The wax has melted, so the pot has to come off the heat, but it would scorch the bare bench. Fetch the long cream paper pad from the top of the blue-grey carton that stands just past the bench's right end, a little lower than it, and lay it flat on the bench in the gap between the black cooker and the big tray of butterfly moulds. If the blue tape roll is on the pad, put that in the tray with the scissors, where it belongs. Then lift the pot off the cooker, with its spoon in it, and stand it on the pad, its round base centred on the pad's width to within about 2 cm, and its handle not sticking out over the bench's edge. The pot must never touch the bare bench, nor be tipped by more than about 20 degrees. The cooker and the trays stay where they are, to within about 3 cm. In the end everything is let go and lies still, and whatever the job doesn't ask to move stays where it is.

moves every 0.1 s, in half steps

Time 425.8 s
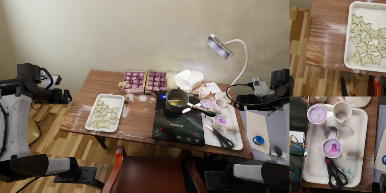C552 R623641346504589546600498495099 L400641357498586550600503499098

R523518493
R546536485
R561544480
R559538478506494499500
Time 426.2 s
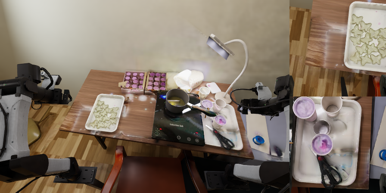C552 R632649343505590542599499490099 L400641357498586550600503499098

R555534479508492498500
R553536481508490498500
R553538481506490499500
R554538483506490499500
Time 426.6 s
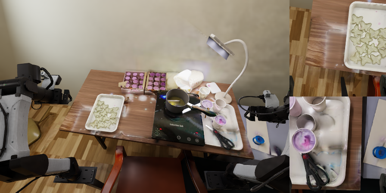C552 R643657339506590543599499489099 L400641357498586550600503499098

R556538485508490498500
R556542487506490499500
R558548486504490501500
R558548486504490501500
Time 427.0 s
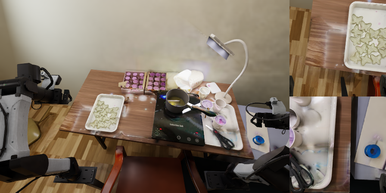C552 R654665335506590543599499488099 L400641357498586550600503499098

R558548486504490501500
R558546486506490501500
R559548488506490499500
R559550488506492499500
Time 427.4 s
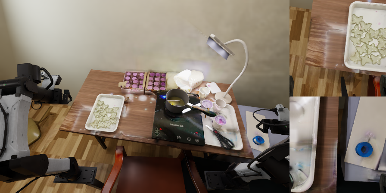C552 R665674331506590543599499489099 L400641357498586550600503499098

R557552489504492501500
R557554489504492501500
R555558491506492501500
R552562494506494501500
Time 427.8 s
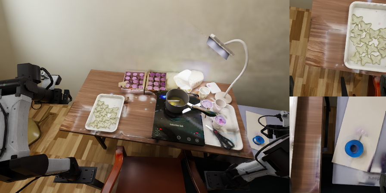C552 R675683328506590544599499489099 L400641357498586550600503499098

R548564494504494501500
R539570500504494501494
R534574505504496501494
R524572507505496503500
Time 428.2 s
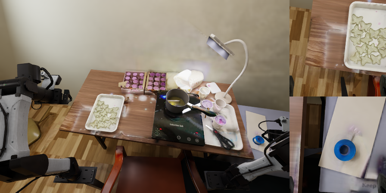C552 R682694328506590544600498491093 L400641357498586550600503499098

R515550505
R509542506505498503495
R510536510506498499495
R508538511
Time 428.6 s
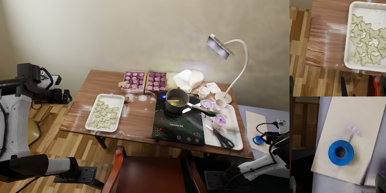C552 R685703329506590544600498491089 L400641357498586550600503499098

R504536507
R504530507
R502524508
R502520508
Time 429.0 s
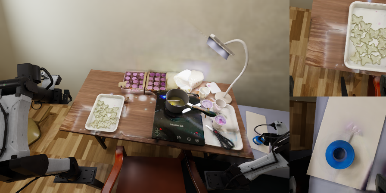C552 R686708329506590544600498491089 L400641357498586550600503499098

R502520510
R502520510
R500520508
R498514509
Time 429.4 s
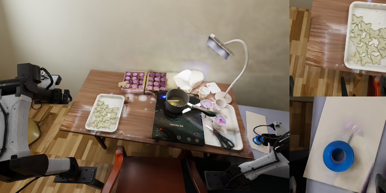C552 R686710329506590544600498491089 L400641357498586550600503499098

R498508509
R498504509
R500504508
R500504508
R500504508
R500502508
R500502508
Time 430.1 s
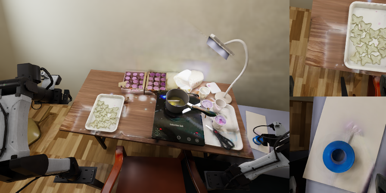C552 R686711330505590544600498491089 L400641357498586550600503499098

R499502506
R499500506
R499500506
R499500506
R499500506
R504528518
R508556529
R502556520
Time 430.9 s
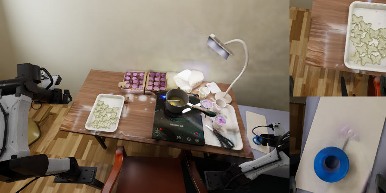C552 R689716332507589546600497492089 L400641357498586550600503499098

R489556516498500509500
R495552515
R496558513
R489562506
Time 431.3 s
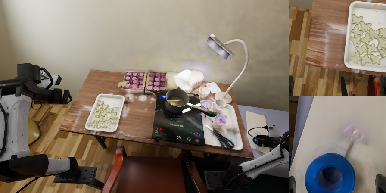C552 R689725334506589546600498492089 L400641357498586550600503499098

R488540502499502504484
R490518502499502504484
R495504505500502502492
R497500507
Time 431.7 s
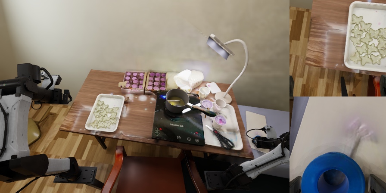C552 R688729333505589545600499492074 L400641357498586550600503499098

R497500507
R495502505
R495502505500500502468
R495500505500500502468
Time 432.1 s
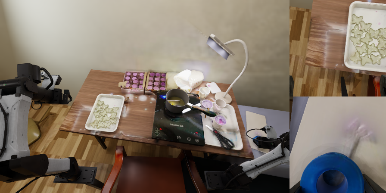C552 R689729333505589546600499492055 L400641357498586550600503499098

R495500505500500502485
R495502505500500502491
R495502505500500502491
R495502505500500502491
R487456505500496502490
R479412506500490502490
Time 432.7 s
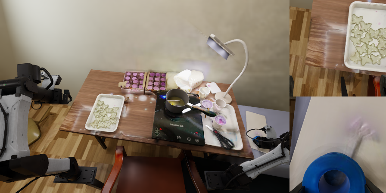C552 R686728332501590544600503492052 L400641357498586550600503499098

R480368510502484498490
R505334524509478484490
R502328530512476479490
R481338528511474482490
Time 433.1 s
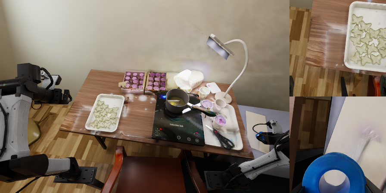C552 R680708332494590543600506500052 L400641357498586550600503499098

R456374527509476484490
R448402527509478484490
R437422521508482488490
R422448516505484493490
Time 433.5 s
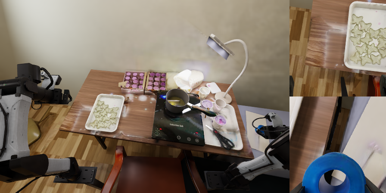C552 R671694336494589545599501511052 L400641357498586550600503499098

R413468511503486495490
R408478510504488497490
R438482504
R442482504502496498490
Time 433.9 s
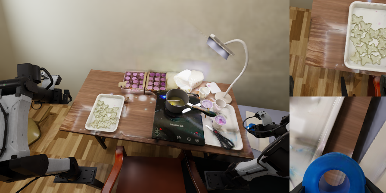C552 R658693338491589544598501519052 L400641357498586550600503499098

R434484505502496498490
R416484509502494498490
R446484507
R450494506501502496490
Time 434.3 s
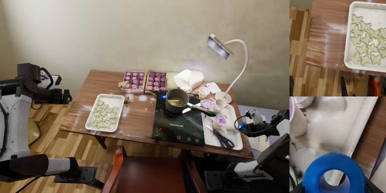C552 R646692339487589545597501525052 L400641357498586550600503499098

R444508505501500494490
R431512504
R449530502499502496490
R469548500499506496490
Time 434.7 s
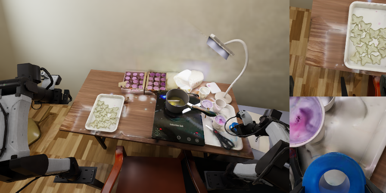C552 R635696341487588546596500528052 L400641357498586550600503499098

R481552496496506499490
R488548492496506499490
R497542496497506496490
R497540495495504497490
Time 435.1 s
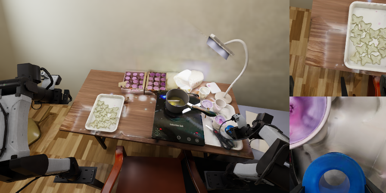C552 R633704341487588546596499527052 L400641357498586550600503499098

R497534495496504499490
R499522496
R502518498
R504516499
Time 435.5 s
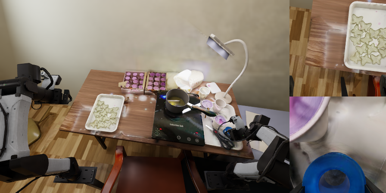C552 R633709341487588545596500527052 L400641357498586550600503499098

R502518498
R501518496
R502518498
R504516497
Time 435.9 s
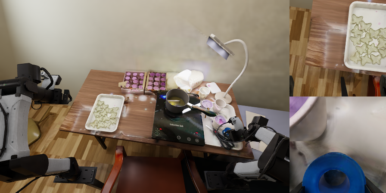C552 R633712341487588545596500527052 L400641357498586550600503499098

R502510498
R502504498
R501504496
R501504496
R501504496
R501504496
R501504496
R501504496
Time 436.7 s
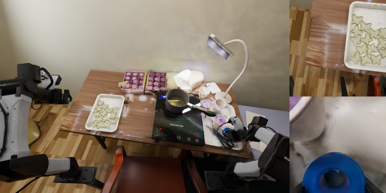C552 R633712341488588545596500526052 L400641357498586550600503499098

R501504496
R501504496
R501504496
R499504496
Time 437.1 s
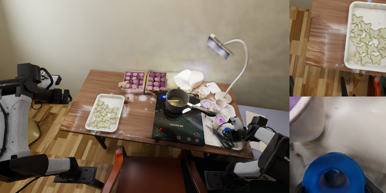C552 R633712341488588545597500526052 L400641357498586550600503499098

R499504496
R499504496
R499504496
R499504496
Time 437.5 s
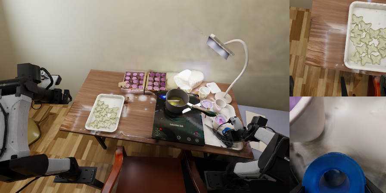C552 R633712341488588545597499526052 L400641357498586550600503499098

R499504496
R499504496
R499504496
R499504496498500500520
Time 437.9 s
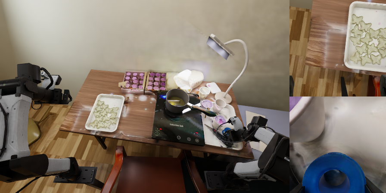C552 R633712341488588545597499526055 L400641357498586550600503499098

R499504496498500500520
R500502498498500500513
R501496504
R501494506
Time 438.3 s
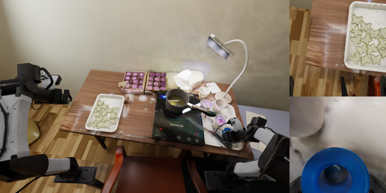C552 R633713340489589544597499525070 L400641357498586550600503499098

R501492506
R502468512502498500517
R505442515502498500517
R513404524506500499510
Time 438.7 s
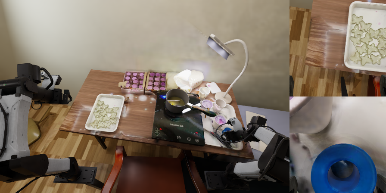C552 R631711338487591539597503526086 L400641357498586550600503499098

R521372534511500496500
R544360554517506493500
R564366567516510491500
R579406566513518493500
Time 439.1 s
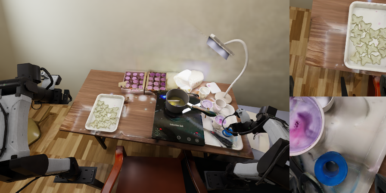C552 R636694344489590541597501524088 L400641357498586550600503499098

R586448560509522496500
R588474550504526499500
R592478553504526499495
R598474560507526496495
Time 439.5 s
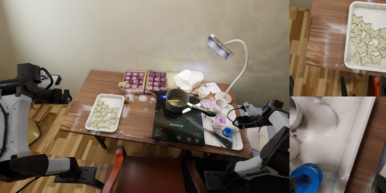C552 R648693351493591540599502512085 L400641357498586550600503499098

R598476560509526494500
R597478556507528496500
R599478556507528496500
R601478555507528496500
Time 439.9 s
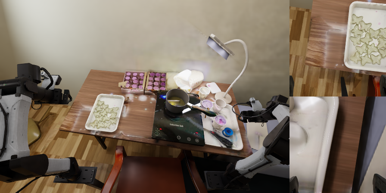C552 R660695359499592540600502499084 L400641357498586550600503499098

R601478555507528495495
R600478553507528495495
R602478553507528495500
R602482551505528497500
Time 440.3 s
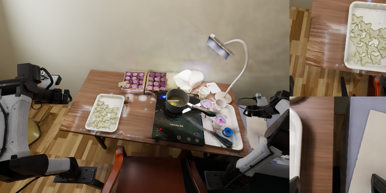C552 R673696367505592539599500487079 L400641357498586550600503499098

R602484549505528497500
R598488543504528497500
R598492541504528497500
R598496540504526497500
